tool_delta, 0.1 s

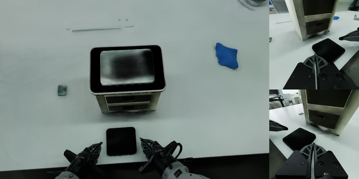R 42 844 152, -51 54 67, 79 0 61, 0. L -106 845 139, 40 54 74, 88 0 -47, 0. Camera 879, 2 93 38, 100 -2 0

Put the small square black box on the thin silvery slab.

R490499508500500500500 L490501509499500500500
